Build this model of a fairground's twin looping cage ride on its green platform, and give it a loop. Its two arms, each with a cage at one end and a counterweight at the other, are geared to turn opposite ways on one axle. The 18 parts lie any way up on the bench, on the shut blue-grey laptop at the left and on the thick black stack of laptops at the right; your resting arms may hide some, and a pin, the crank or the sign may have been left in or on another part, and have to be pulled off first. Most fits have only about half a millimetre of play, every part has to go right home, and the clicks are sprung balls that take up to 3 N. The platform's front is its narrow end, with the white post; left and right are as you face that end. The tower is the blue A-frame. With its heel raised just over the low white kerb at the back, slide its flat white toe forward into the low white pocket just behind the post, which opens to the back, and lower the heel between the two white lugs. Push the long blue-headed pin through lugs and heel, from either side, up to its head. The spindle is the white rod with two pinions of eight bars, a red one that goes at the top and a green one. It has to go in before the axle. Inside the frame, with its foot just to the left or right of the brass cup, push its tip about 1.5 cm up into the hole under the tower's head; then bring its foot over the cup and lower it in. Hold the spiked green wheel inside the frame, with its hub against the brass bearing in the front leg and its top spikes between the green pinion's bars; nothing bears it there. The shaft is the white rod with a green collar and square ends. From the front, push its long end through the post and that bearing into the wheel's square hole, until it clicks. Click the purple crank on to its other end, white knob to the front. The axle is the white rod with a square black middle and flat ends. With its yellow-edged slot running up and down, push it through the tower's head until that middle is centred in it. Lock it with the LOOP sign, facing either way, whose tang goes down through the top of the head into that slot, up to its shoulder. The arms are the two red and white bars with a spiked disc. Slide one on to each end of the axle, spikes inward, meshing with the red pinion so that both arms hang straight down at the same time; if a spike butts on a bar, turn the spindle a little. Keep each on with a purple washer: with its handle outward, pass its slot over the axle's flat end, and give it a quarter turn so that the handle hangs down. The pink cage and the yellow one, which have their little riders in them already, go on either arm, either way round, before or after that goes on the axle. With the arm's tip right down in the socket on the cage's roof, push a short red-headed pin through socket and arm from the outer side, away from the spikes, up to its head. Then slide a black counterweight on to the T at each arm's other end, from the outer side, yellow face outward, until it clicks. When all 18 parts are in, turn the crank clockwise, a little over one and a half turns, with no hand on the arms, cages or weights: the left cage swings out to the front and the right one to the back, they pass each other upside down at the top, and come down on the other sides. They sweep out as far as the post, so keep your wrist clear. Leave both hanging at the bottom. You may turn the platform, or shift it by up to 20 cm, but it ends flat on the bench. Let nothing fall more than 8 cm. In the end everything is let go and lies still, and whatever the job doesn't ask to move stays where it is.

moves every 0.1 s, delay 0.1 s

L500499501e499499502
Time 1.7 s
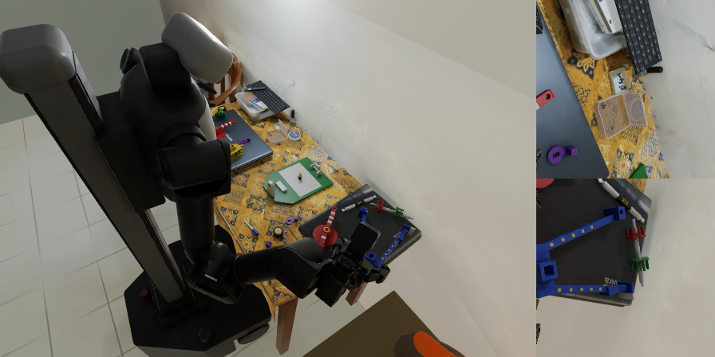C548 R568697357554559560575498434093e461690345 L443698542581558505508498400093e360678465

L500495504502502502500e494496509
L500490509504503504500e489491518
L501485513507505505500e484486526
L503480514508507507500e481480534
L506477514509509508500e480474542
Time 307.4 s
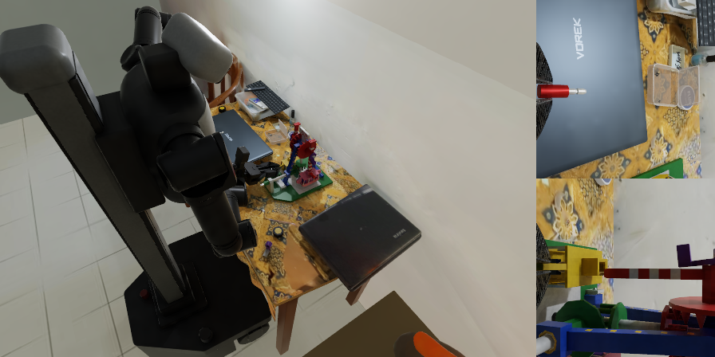C548 R511733475584526549550500414006e470691362 L441710499564571530543500410011e390612539

R502499496
R502499497
hold
hold
hold
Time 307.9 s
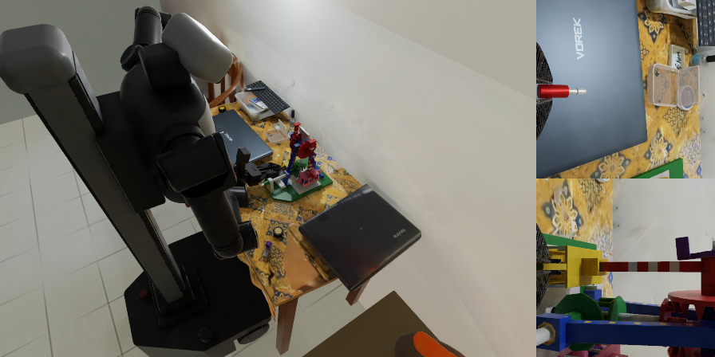C548 R511732474584525549550500414006e471691360 L441710499564571530543500410011e390612539

hold
R499499500499500502495
R499497499498500503495
R500494499498500503495
R501494500
R502493501
R502494500
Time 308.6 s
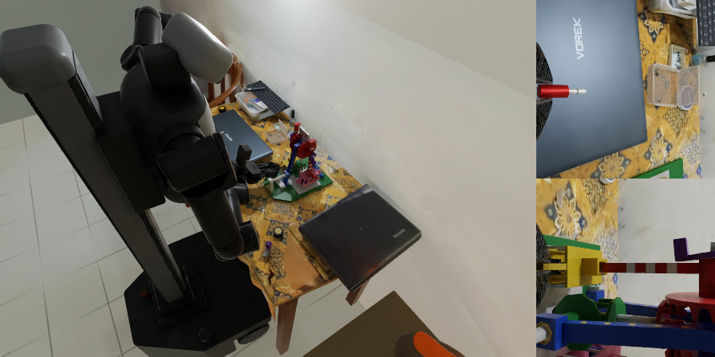C548 R511731473582530548551500414006e472691359 L441710499563571530543500410011e390612539

R502494500
R502494500
R501494501
R502494500
R502494500
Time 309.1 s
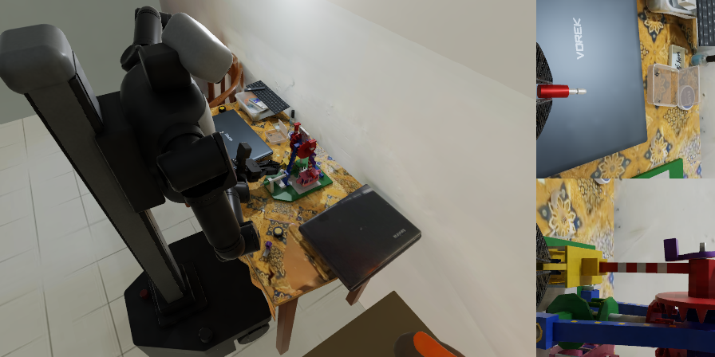C548 R511729473582530548551500414006e473690359 L441710499563571530543500410011e390612539

R502495500
R501495501
R501495500
R502494500
R502496500
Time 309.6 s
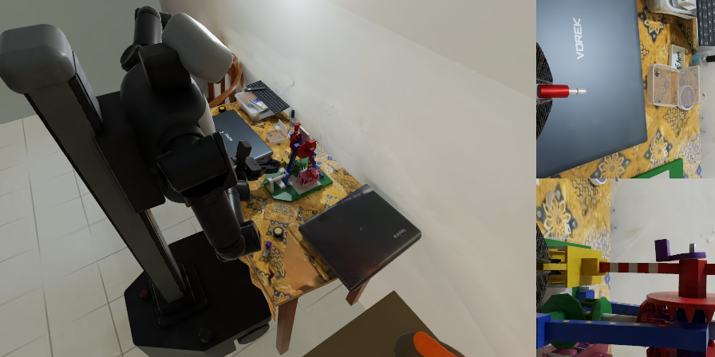C548 R511727473582530548551500414006e473690359 L441710499563571530543500410011e390612539

R502498500
hold
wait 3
L503499500501501498490e498500500
L511497498502505495490e494501499
L521494495503509491490e490501498
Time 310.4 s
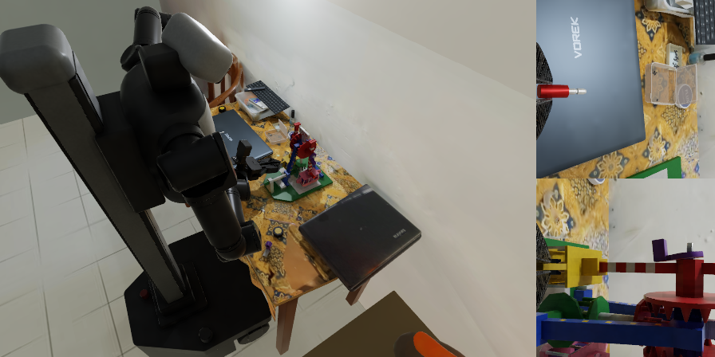C548 R511726474582530548551500414006e474690359 L443709498567569529540500408011e389613539

L530490493504513487490e485503497
L536488490506516484490e481506495
L540488487509519483490e479510494
L541489483512523482490e479515493
L541491481515525482490e480519493
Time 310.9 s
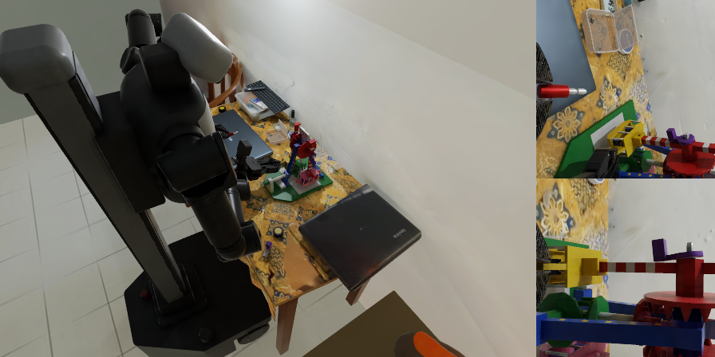C548 R511726473582530548551500414006e474690359 L461704490589544509507505400011e381617537

L540497481518525483490e483525493
L540503482520525485490e488529493
L540510485523524487490e494531494
L542516491525523489490e500533495
L544520497526520492490e506533496
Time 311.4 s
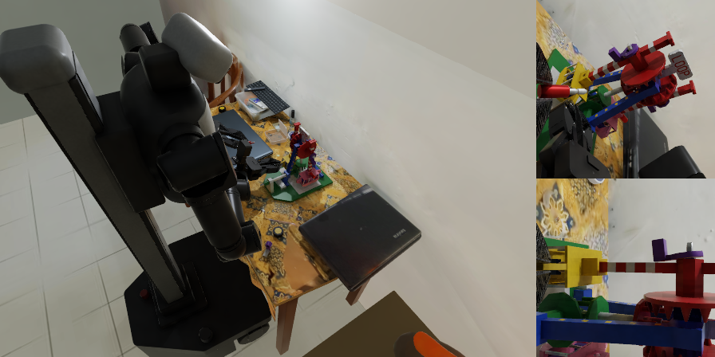C548 R511726473582530548551500414006e474690359 L480708480594525476467544417011e376629534

L547522506526517493490e513531498
L548521510526515495490e518529499
L549519517525511497490e521525500
L548513521523508497490e522520500
L543509522520506498490e521516501
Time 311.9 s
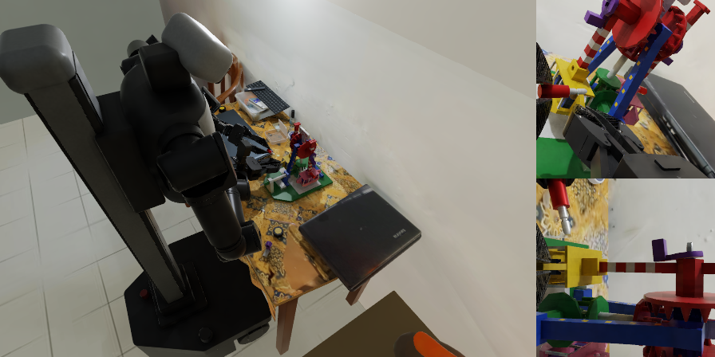C548 R511726473582530548551500414006e474690359 L500719484588533466454575452011e382642533

L537506521516504499490e519512501
L529502516512502499490e515508500
L517500509507501499490e509505500
L507499502e504502500
hold
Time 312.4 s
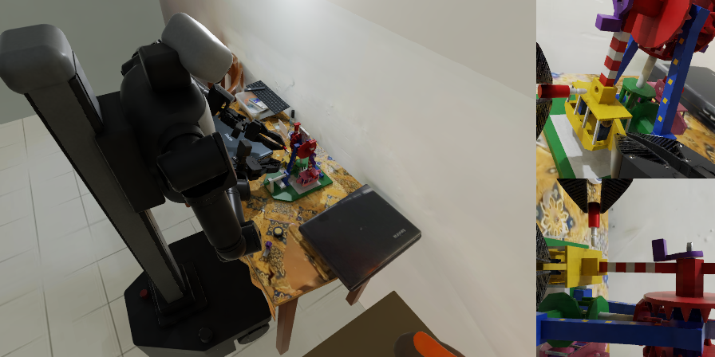C548 R511726473582530548551500414006e474690359 L514721493587539470453584473011e389647533

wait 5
L501500499
L502500498
L502500497499501500490
L503500496
L503501497500501499490
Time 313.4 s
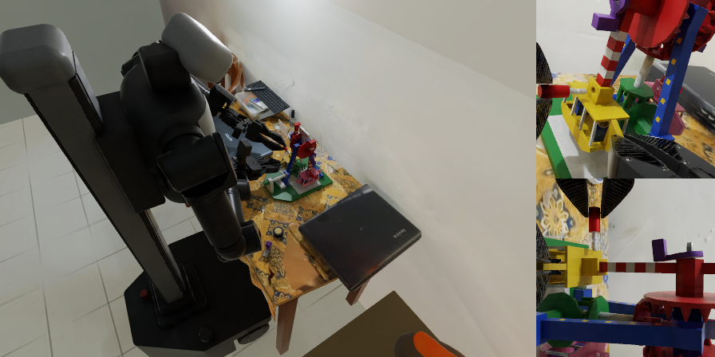C548 R511726473582530548551500414006e474690359 L515721491587539468453584473011e390648533

L503500497
L502500498
L502499497
L502499496
L502499495
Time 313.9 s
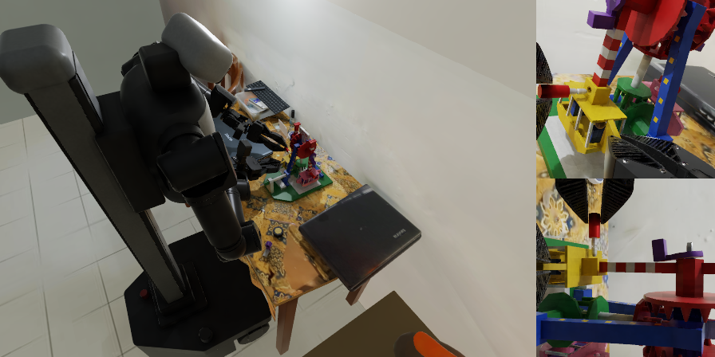C548 R511726473582530548551500414006e474690359 L516722490587538468453584473011e391649533

L502499495
L502499496
L502499495
L502500495
L501500495
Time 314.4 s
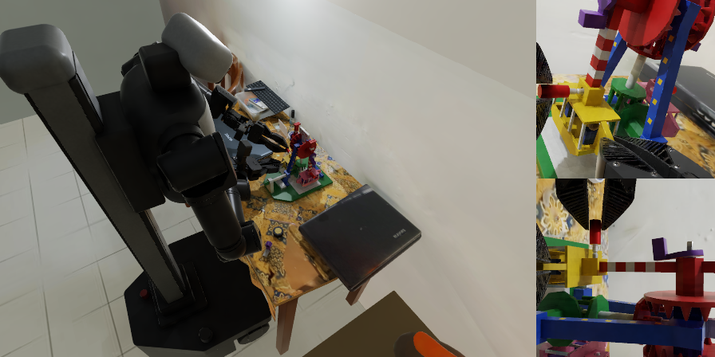C548 R511726473582530548550500414006e474690359 L517721488587538468453584473011e392650532

L501499495
L501499495
L502500495
L502500495
L502499495
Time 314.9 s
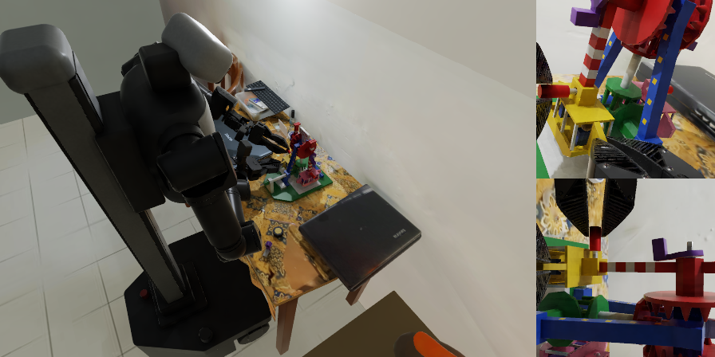C548 R511726473582530548550500414006e474690359 L518721487587538468453584473011e392651532

L502499495
L502499494
L501499495
L500499497
L500500498
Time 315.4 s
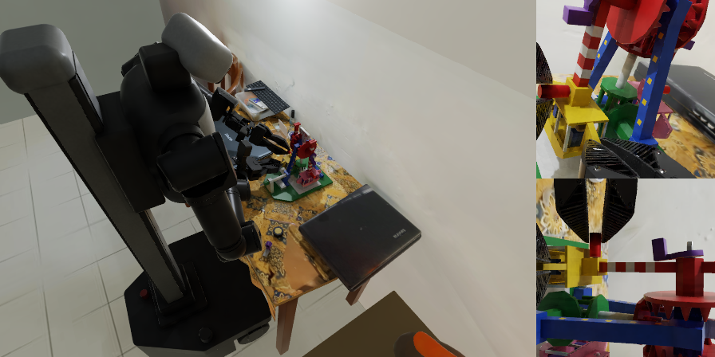C548 R511726473582530548550500414006e474690359 L519721486587538468453584473011e393652532

L500500498
L500500498
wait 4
R500500501500500500519 L500500499500500500519
R500500501500500500519 L500500499500500500519
R500500500500500500516 L500499499500500500516
R500502498500500500507 L500499501500500500507
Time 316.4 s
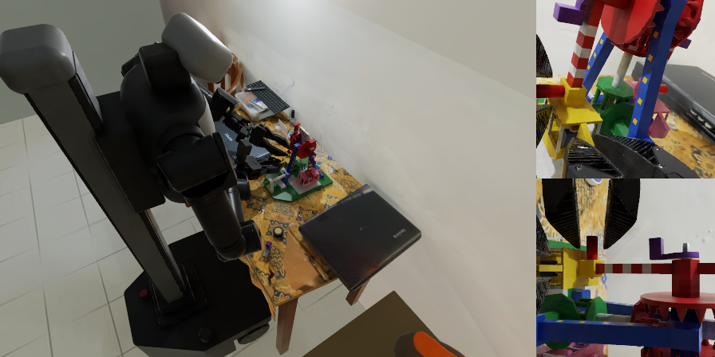C548 R511726474582530548551500414022e474690359 L519721485587538468453584473027e393652532

R500502498
R501503498 L500500502
R501503498 L500500503
R501503498 L500500503
R496502495 L495496504
R492500492 L491493506
R489499492 L488492507
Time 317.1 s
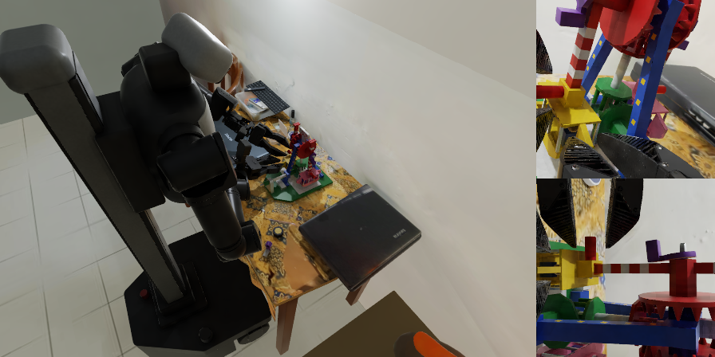C548 R510725473582529549551501414024e473690358 L517720485587538467453584473029e392650532

R489499492 L488492506
R489499492 L488491506
R489499491e487502492 L488491506
R489499492e485502492 L488491506
R490501491 L489492506
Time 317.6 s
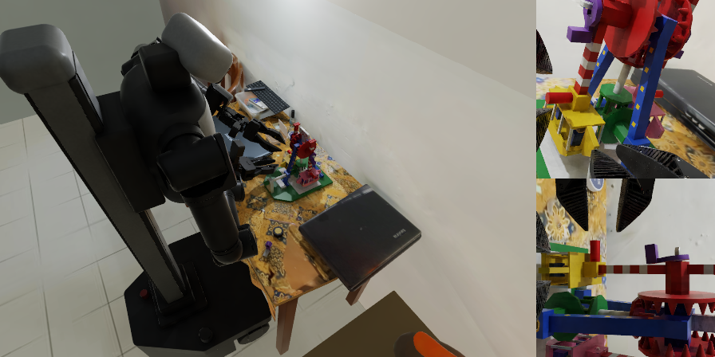C548 R504723470582529549551501414024e471690355 L512716487587538468453584473029e388644534

R495501494 L490492506
R498502497 L491493505
R499502498 L491494504
R499502498e491501498 L492495504
R499502498e490501498 L493495505
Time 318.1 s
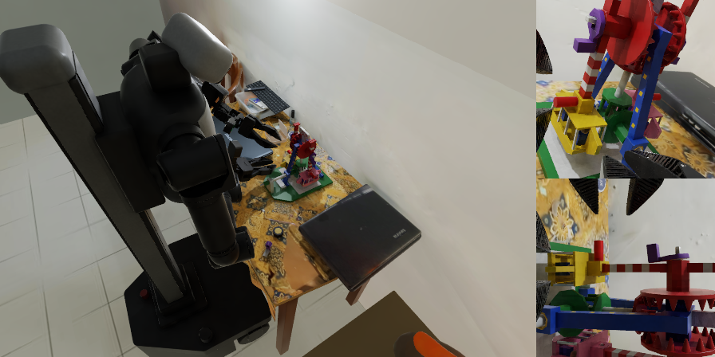C548 R503722469582529549551500414024e468691354 L507712489587538467453584473029e385639535

R500503497 L494495504
R501502498 L494496503
R500502499 L494497503
R500502499 L495497503
R500502499 L496497503
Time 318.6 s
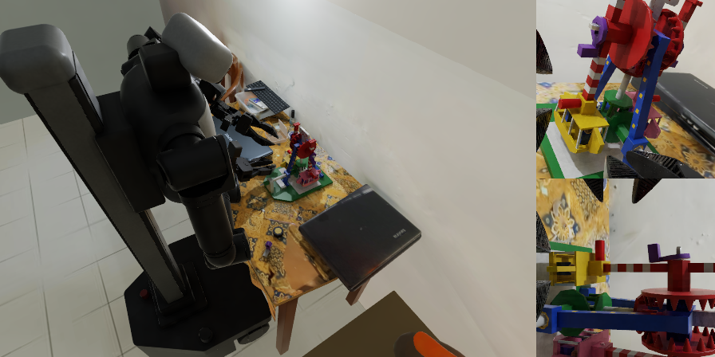C548 R503723469582529549551501414024e466691353 L505711490587538468453584473029e383635535

R500502498 L496497502
R500502498e492501499 L496497503
Re492501499 L496498503
R500501499 L496498503
R500500499 L496498502
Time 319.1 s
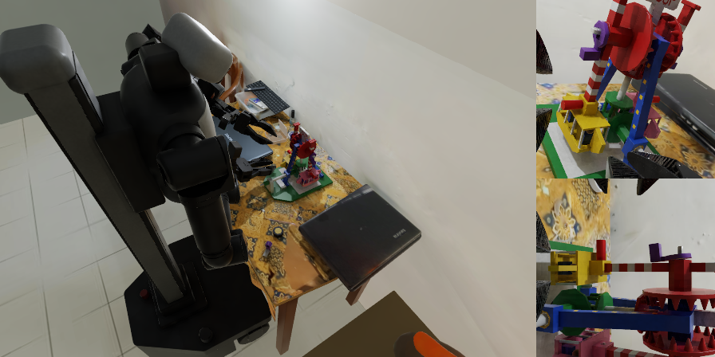C548 R503723469582530548551500414024e465691353 L503709491587538468453584473029e382633536

L496497502
L496497502
L496498502
L496498502
L496498502
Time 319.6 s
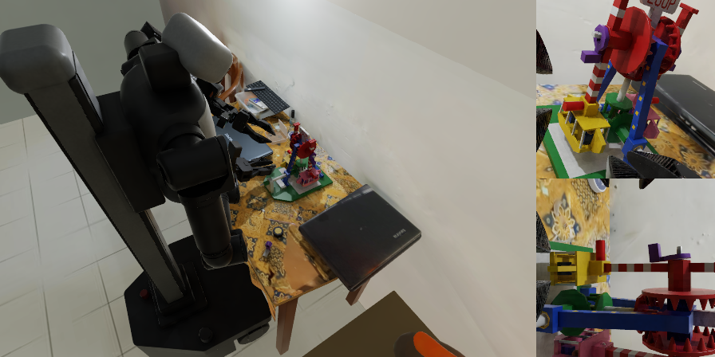C548 R503723469582530549551501414024e465691353 L502708491587538468453584473029e381631536

L497499502
L498500502
hold
hold
hold
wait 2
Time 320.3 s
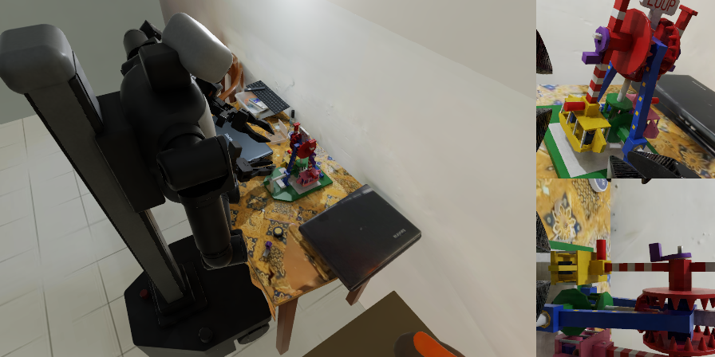C548 R503723469582530548551500414024e464691353 L501708492587538468453584473029e380630536

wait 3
L496504509502499501500e498496500
L483516534508498503500e493486500
L464529564514498507500e490473500
L448535587520498510500e491461500
L439531596523501513500e498453500
